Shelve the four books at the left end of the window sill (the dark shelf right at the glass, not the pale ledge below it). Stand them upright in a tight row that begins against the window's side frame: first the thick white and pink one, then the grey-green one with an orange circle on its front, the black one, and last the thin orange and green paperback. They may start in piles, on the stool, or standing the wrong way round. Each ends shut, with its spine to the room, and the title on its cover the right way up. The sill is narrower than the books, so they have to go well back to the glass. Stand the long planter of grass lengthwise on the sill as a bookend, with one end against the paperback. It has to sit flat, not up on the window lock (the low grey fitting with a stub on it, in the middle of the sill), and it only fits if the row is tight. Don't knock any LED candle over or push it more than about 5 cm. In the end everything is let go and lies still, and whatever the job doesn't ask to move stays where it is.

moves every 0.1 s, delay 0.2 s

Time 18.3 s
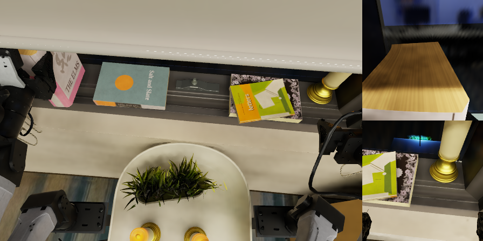C565 R586622299502553585600497500094 L417603334506501600600503494056

L498494500503499501490
L499496500
L499498500
L499498500
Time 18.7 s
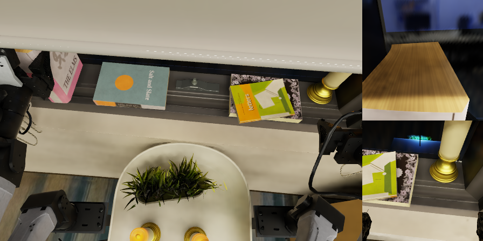C565 R586622299502553585600497500094 L417601333506497600600504494056

L500498500
L500498500
L500498500
L500498500
L500498500
L500498500
L500498500
L500498500
L499500502
L499503505502500501490
L497509511504499501490
L494518516505499501490
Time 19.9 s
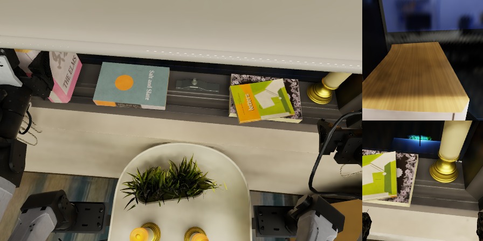C565 R586622299502553585600497500094 L417601333505496600600504495056

L492527519503499501490
L490533519501499501490
L488528516
L487520511
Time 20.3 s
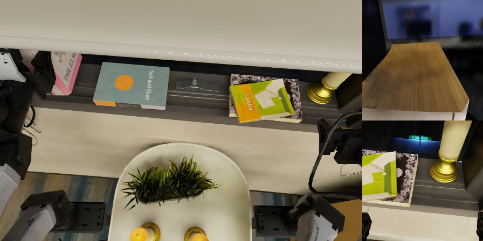C565 R586622299502553585600497500094 L416603338505492600600505495056

L487513506
L490511503502502502490
L492513503
L493516502
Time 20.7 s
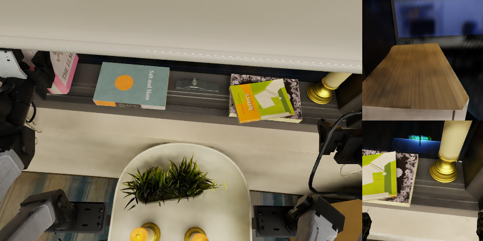C565 R586622299502553585600497500094 L411607343502491600600505498056

L495519502
L495522502
L495525502
L495527501497498500490
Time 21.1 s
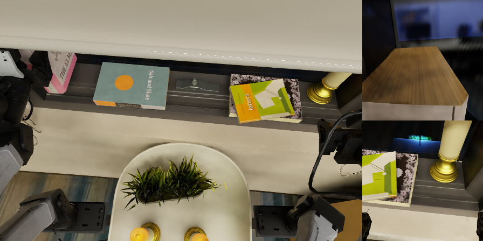C565 R586622299502553585600497500094 L410606344506489599600506494056

L495528501496498500490
L496528501495498500490
L497527500493497500514
L499527500493497500511
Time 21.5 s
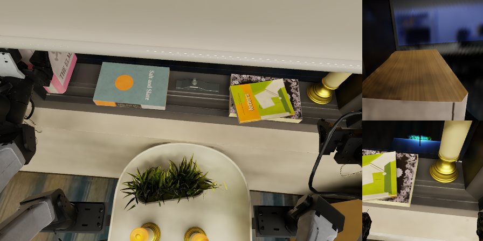C565 R586622299502553585600497500094 L410606344507485599600506494056

L500527499492497499509
L498542502485497497500
R497501501500501502500 L499556506479498495500
R495502501500502504500 L501564509475499494500
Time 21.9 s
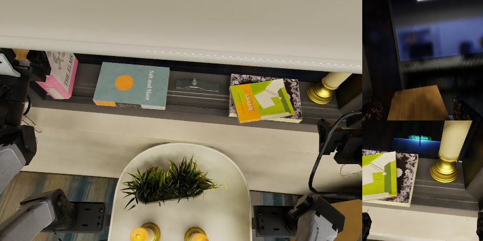C565 R586622299502553585600497500094 L411596342506471595599511497067

R488504503500505512500 L500568510473499494500
R484506504501509518500 L498571509472499494500
R478508506502512526500 L497574505471499494500
R479508507502517531500 L497578502470499493500
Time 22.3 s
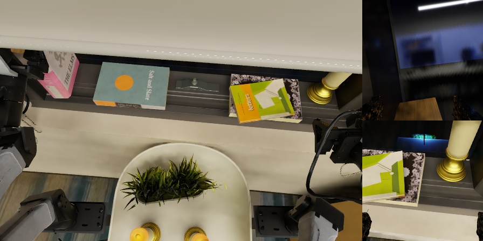C565 R582623300497554584600503502094 L412592339506465594599512498067

R480507508503521535500 L497581494468499493500
R482505510503524537500 L496589490466499493500
R484503511504526540500 L501601488463498495500
R486501513504528543500 L506610491461496498500
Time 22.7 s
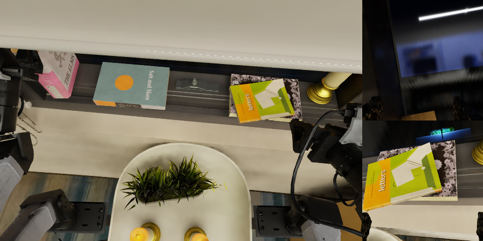C565 R569628300483554582595531499094 L413585332506458591599515500067

R485499513505529546500 L519621500459493507500
R483497513506530549500 L528629509459490515500
R482496511506530552500 L534636518455486526500
R483494510506531555500 L535642525453480536500
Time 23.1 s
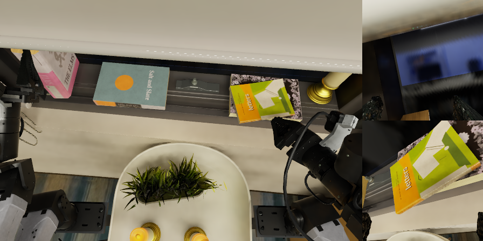C565 R557633300474550583576563486094 L420583318508453588598521502067

R486493510506531555500 L537640521452477548500
R487492510506530555500 L539639516454476558500
R494490515505527546500 L538639511456475568500
R499490518504523537500 L536635503460476576500
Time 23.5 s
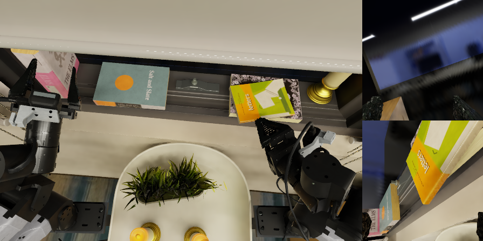C565 R545637300467538586539589476094 L439595317512464593592538503067

R504490519504518525500 L530624496468478579528
R504491515504512517500 L524608492476480579528
R505492511504508511500 L514590495483483571515
R505494507503506507500 L507577498488486564500
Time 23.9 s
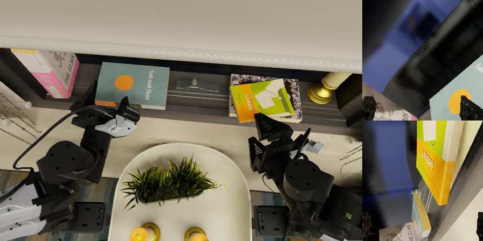C565 R542636303471528592506596473094 L459619317510496599560580497086

R504498504502504504500 L494562502491489550500
R504500503501504502500 L489553505491492541500
R504501503501504502500 L485546503491495532500
R504502503501504501500 L484544501490497529500
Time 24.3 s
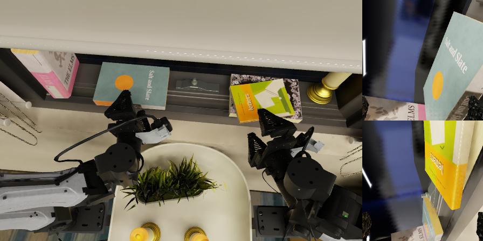C565 R542634305472524593499597475094 L468632319498503600524597497093

R504502503501503501500 L483547498489498528500
R504501502 L484550497488498528500
R503499501 L485552496487499528500
L485553496487499529500
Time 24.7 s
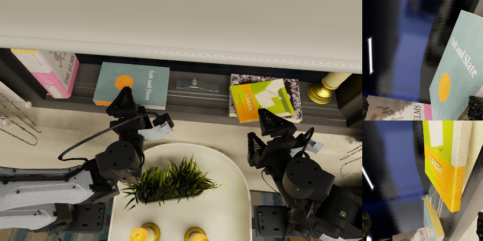C565 R543635305474523594497597475094 L468630320495500600522597501093

L485554496486499529500
L486551495487499528500
L487545495488500525500
L489537495490500522500
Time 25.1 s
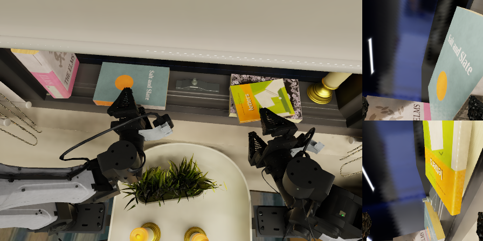C565 R543635306475523594497597475094 L467632320494502600518598499093

L492527497491500518500
L496521497493500515500
L497517498494500512500
L498513498495500510500
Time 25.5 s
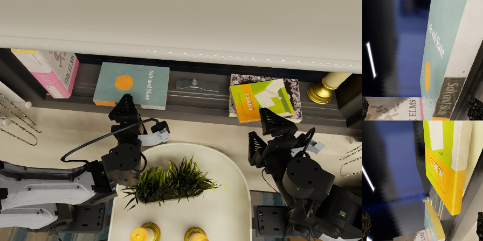C565 R544635306475523594497597476094 L465639320494506600507600494093

L498511499496500508500
L499508499497500506500
L499504499498500503500
L500502500
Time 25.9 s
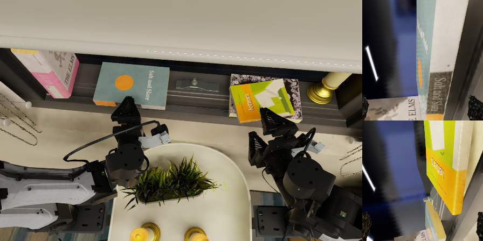C565 R544634305475523594496597476094 L465642319493509599500600491093

hold
L501498500
L501497500
L501496500
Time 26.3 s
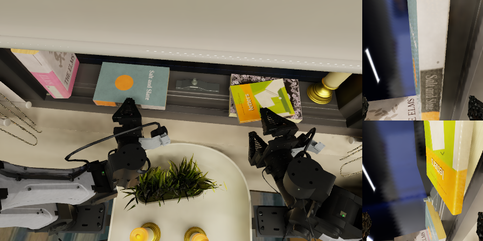C565 R544634305475523594496597476094 L464644319493511599495599489093

L501496500
L501497500
L501496500
L501497501
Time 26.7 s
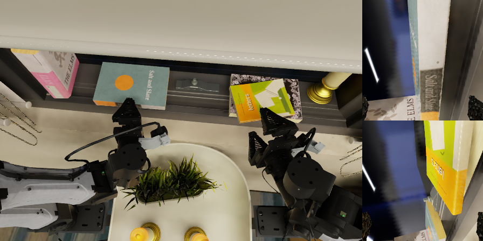C565 R544634305475523594496597476094 L464644319493511599496599489093

L501497501
L501497501
L501497500
R498502503 L502497504
R497503506 L502498507
R495505514 L502499517501501499500
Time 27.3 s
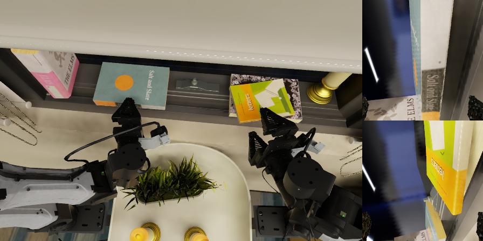C565 R544634306475523594496597476094 L464643319493511599497599489093

R491507521501497499500 L503500526
R488506524502496500500 L505502532501504500500
R485501524503494501500 L509500534502505499500
R483493519505493503500 L510500530502507499500
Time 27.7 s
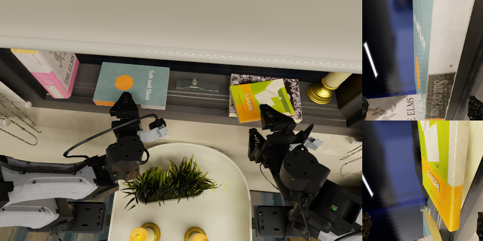C565 R545638310480525595497596474094 L462643324489510599499599490093

R485490516506494503500 L511499526502507500500
R487488510506494503500 L510499518502507500500
R491490507505495502500 L510500513501506501500
R493492504504496501460 L509502508501505502460
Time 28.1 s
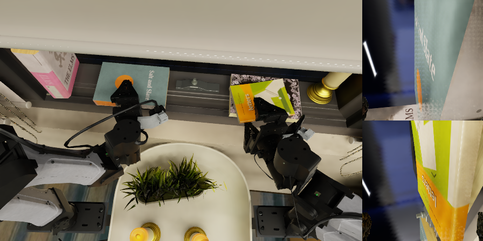C565 R543640316478526594497596473094 L462643333489510599501600490093

R494494502503497500460 L508502506501505502460
R495496502502498500460 L507503504500504502460
R495495502503498500460 L506499504501503500460
R496495501503498500460 L505497503502503500466
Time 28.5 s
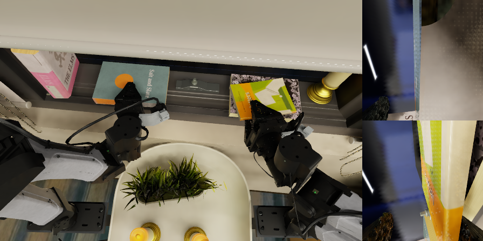C565 R542639317475524594497597474047 L463644335491510599500599490046

R497495501502499500472 L505497503502503500484
R498496500502499501488 L505496503502502499485
R499497500501500501489 L504496502502502498485
R500496500501500501489 L503495502
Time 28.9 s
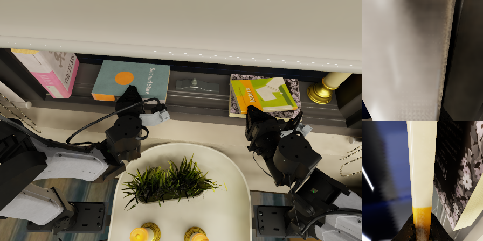C565 R541638317474523594497597476012 L463644336492510599498599489027

R500496501 L503495501
R500493501 L502492501
R499490500 L501489501
R499482498 L500483498
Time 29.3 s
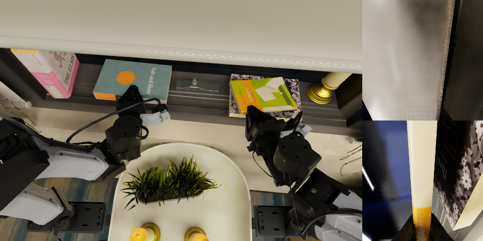C565 R541638317474523594497597476012 L464644336494510599498599490027

R499476497 L499477496
R494466493499501499490 L496474486501498499490
R490461491 L494474477501497499490
R473466495498502496490 L490476469500496495490
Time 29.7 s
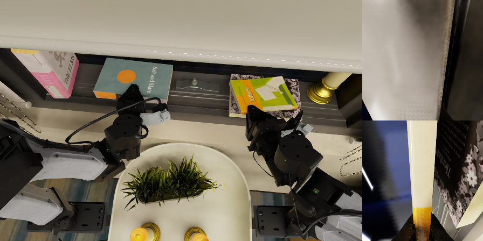C565 R540636316473523594498597476012 L465642336496510599498599490027

R462474501497505494490 L484481465499495492490
R443485508498506492490 L472479473498493480490
R432492513500508492490 L465478480498493471490
R428489515504510497490 L461478488498494461490
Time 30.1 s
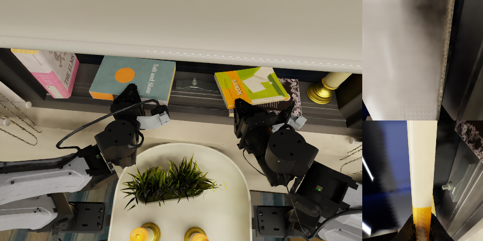C565 R526625314468524592503597476012 L466631328500507600507600493027

R425481516508512502490 L462479493497495454490
R423478517511513505490 L464484495496497450490
R423484516512513505490 L470486494495500447490
R425495516511514506490 L470485492495500444490
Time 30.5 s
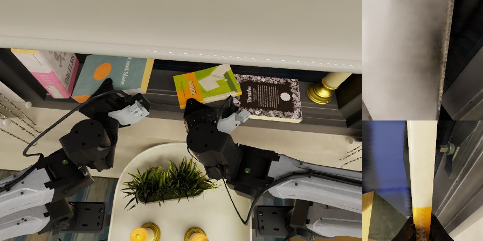C565 R498629317472529592517595475012 L454619325496505600545589497027

R427503516510514506490 L468482491495500441490
R437511517509513507490 L463484489496497442490
R446517516508513507490 L460487487496495443490
R466515513506511506490 L467495490496496452490
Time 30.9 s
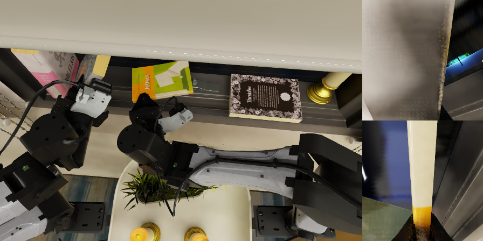C565 R470632322477519595511598483012 L441614324496508600584554499027

R479509509504510504490 L475500493496497460490
R493500505503508502490 L488503498497499472490
R498495503502506502490 L498501500498501481490
R501496501501505500490 L502495499501502487490
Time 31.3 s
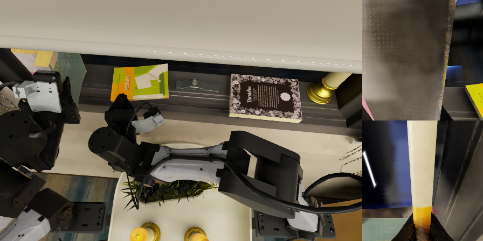C565 R456639326482514597504599487012 L428613322492514599599514506027

R502500500501504499490 L502491498503501491490
R501501500500504498490 L499488497504500493490
R501501500500504498490 L498489498503499495490
R501503500500503498490 L498490498503499495490
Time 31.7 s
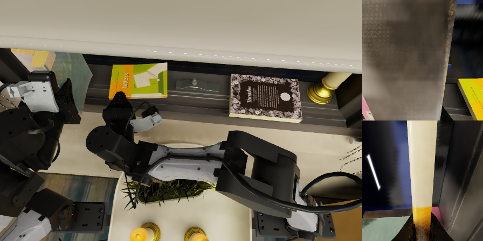C565 R456637327483512598501599488012 L429615322495517598600505504027

R501506499499502497490 L497490498503499495490
R502508499499501496490 L497490498503499496490
R501506499499501497490 L498491498503499497490
R500503500 L499491498503499498490
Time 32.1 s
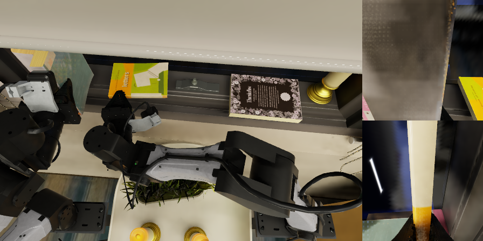C565 R456637327486511598501599489012 L429615322496517598600502504027

L499493498
L499496499
hold
hold
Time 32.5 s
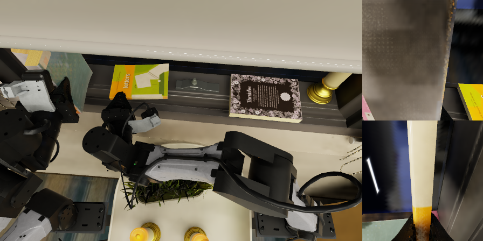C565 R456638327487512598504599489012 L428613322495515599600500505027

hold
R500502501 L500502503
R501504502500499501490 L500504506
R503512504499497501490 L500510514
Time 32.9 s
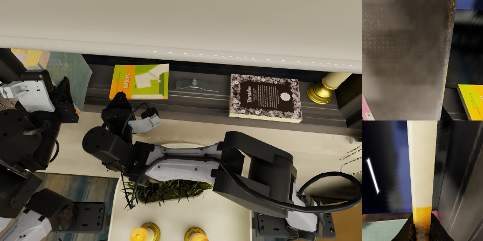C565 R456638327487512598503599488012 L428613322495515599600500505027

R505519507499496501490 L501515521
R505527508499495501490 L502523528501501501490
R506532509498495500490 L503531530
R505529509499496501490 L503528528501504501490
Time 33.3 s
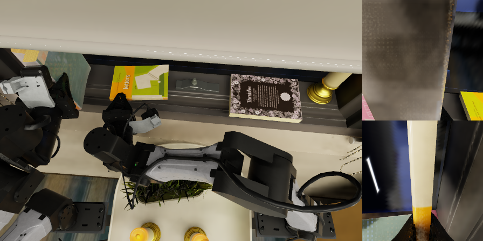C565 R456640327486512598503599488012 L427613325493514599600499507027

R504522508499496501490 L502520526503504501490
R502514505500497502490 L499508520505505501490
R502510504500497502490 L497502515506504501490
R503509503500498502539 L494502509505504501490
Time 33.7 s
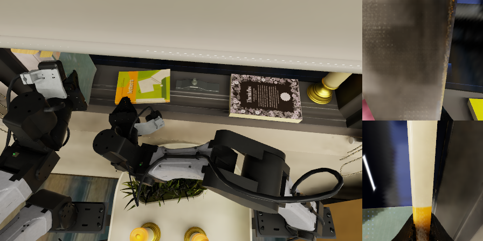C565 R457648328484514598505599487012 L426623335492519598600499508027

R503510503500498501539 L494506506503504502490
R504511503500498501529 L492510504501505503490
R504513503 L492513503500505503490
R505514500 L492515503500504503490
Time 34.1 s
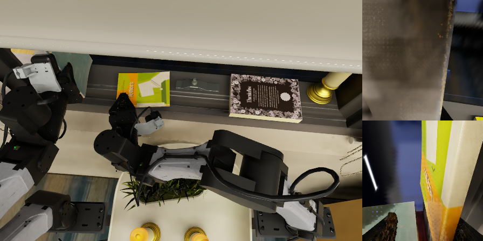C565 R457648328484513598502599487049 L423621338493514599600497508027

R506514497 L493517503499503503490
R508513487499498498500 L496520502499502503490
R509511478499498498500 L498522501498502503490
R513506470499498495500 L499522501498501503490
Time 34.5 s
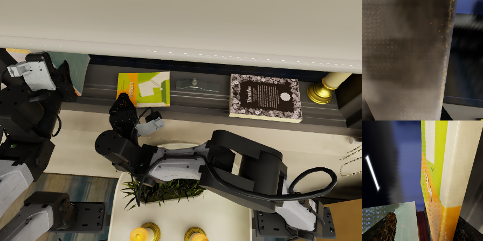C565 R457648328483512598501599488050 L421622340495513599600497505027

R516497465500499493500 L499522500498501503490
R526489472502499483500 L499519499499500502514
R536481481504499474500 L499517498499500502512
R545481491505499461500 L501515497498500502509
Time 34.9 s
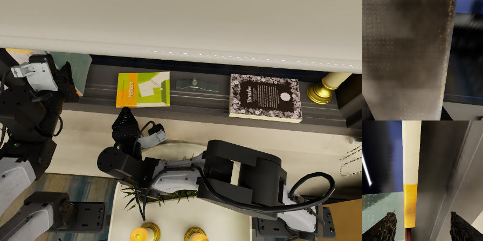C565 R459654319482515597510599487050 L421624341497513599600497504028

R550484495506498451500 L498522496495497503500
R552489496505498444500 L500528495492497503500
R554491496505497440500 L500529495491497503500
R555492497505497439500 L501531494490497503500
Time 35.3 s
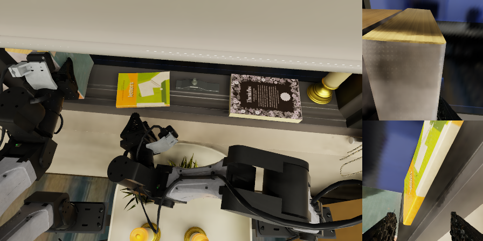C565 R469651315485516597542590492050 L422620341499505600600496502038

R557493498504497438500 L501532494489498503500
R557493499504497437540 L500532493489498503500
R558493499504497437540 L500534492488498503500
R559494498503497436525 L501536488487499503500
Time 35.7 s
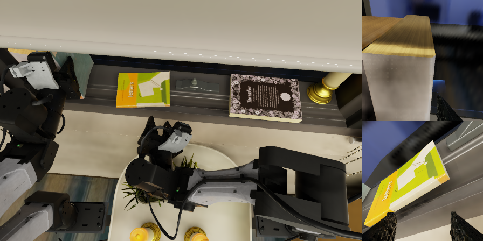C565 R483649313490518598583555498059 L423618340497503600600496503038

R559495498502497436505 L501539484486500503500
R559495498502497436500 L501543476485500503500
R560496497501498436500 L502549471483500504500
R561498497500498436500 L502558468480500504500
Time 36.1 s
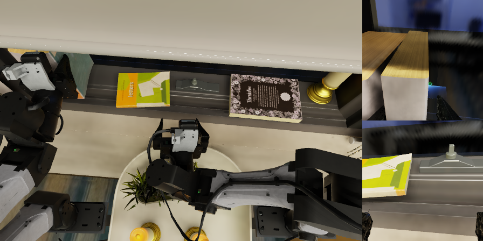C565 R498648312496519598600501503092 L423612337496497600600496504038

R561498497500498437500 L501565469477500504500
R563500498498499437500 L500570479475499505500
R563501499497500437500 L500573488474499505500
R562500500496501437500 L500574497474499505500
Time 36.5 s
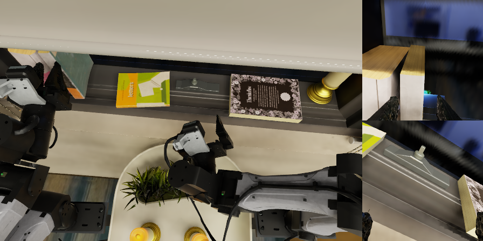C565 R514647311504517598584446507092 L424607326496490599600494503038

R563501500495502437500 L500573501475500505500
R559500500494503442500 L501567501477500505500
R553499500494503447500 L501563502479500504500
R541499499495503459500 L501561502480500504500
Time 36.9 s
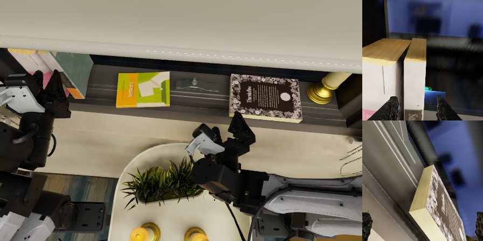C565 R531645311513515598541409509092 L423609324496494600600495504038

R531501499495502470500 L501559501480500504500
R521502498497502482500 L501553501482500504500
R517503498498502489500 L501539500486500503500
R515504498499502493500 L500526500490500502500
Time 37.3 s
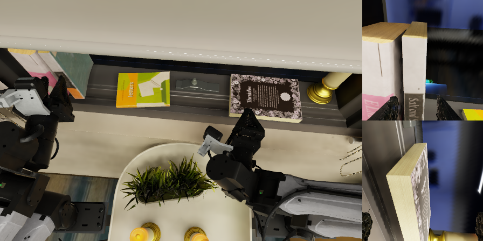C565 R540644312520513597504401512092 L423618324496504600600497504038

R514504498499502495500 L500516500494500501500
R514504498499502496500 L500507500497500501500
R513504498500502497500 L500503500
R511504498
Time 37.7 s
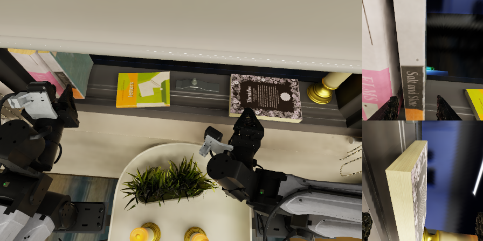C565 R540644312521513597501401513092 L424624324496512599600499504038

R507502498
R502499500
R500498500
L500498500
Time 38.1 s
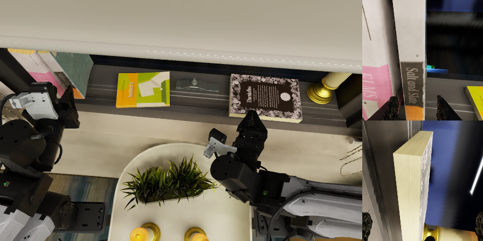C565 R544645311523513597497401514092 L424625324496513599600500504038

L500498500
L500498500
L500498500
L500498500
R499500502 L504495498503503501500
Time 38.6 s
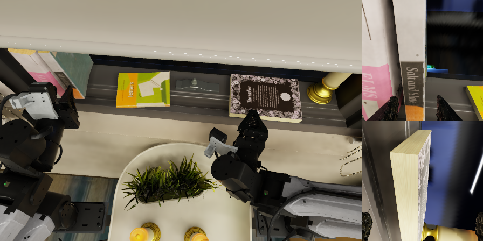C565 R544645311523512597497401513092 L424625324496513599600500505038

R500501505 L508493495504506503500
R501503513499499500500 L521485487511516508535
R501505520 L534478480516525513535
R499506527498496500500 L548472472522534519519
